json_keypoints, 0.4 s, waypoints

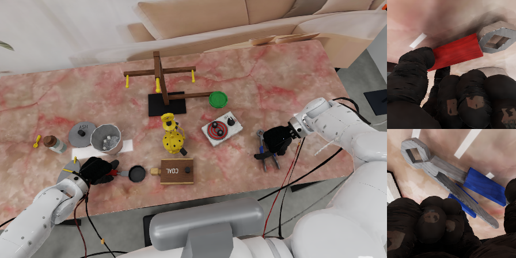R 330 -377 19, -22 0 -97, 0 -100 0, 70, tips -14 -104 206, -10 -193 204, 8 -122 130, 21 -121 123, 31 -118 111. L 343 248 16, -12 -48 -87, 98 -21 -2, 17, tips -2 126 186, -6 161 189, -1 122 125, 9 123 120, 18 125 100. Camera 78 -32 914, 40 -7 -91, -17 -99 0
{"right": {"points": [356.8, -376.4, 135.7, 330.3, -331.8, 18.5, 329.9, -421.4, 18.8], "thumb": [-14.0, -103.5, 205.7], "index": [-9.8, -193.2, 204.2], "middle": [8.3, -121.9, 129.6], "ring": [21.2, -120.6, 123.3], "little": [31.4, -118.1, 111.3]}, "left": {"points": [357.4, 305.2, 120.1, 361.3, 243.8, 15.4, 325.4, 251.5, 16.0], "thumb": [-1.9, 125.7, 186.5], "index": [-6.4, 161.2, 188.9], "middle": [-0.9, 121.8, 125.4], "ring": [8.7, 123.0, 119.8], "little": [17.7, 124.9, 100.4]}}

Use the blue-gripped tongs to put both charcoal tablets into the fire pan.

{"right": {"points": [355.4, -376.6, 130.7, 328.4, -347.0, 13.9, 328.3, -404.8, 13.6], "thumb": [-0.2, -115.2, 203.4], "index": [0.4, -179.8, 202.4], "little": [31.5, -118.0, 111.4]}, "left": {"points": [357.5, 304.9, 120.3, 353.3, 245.3, 15.8, 333.7, 249.4, 16.1], "thumb": [-2.3, 125.9, 186.5], "ring": [8.8, 123.0, 119.9], "little": [17.7, 124.8, 100.5]}}
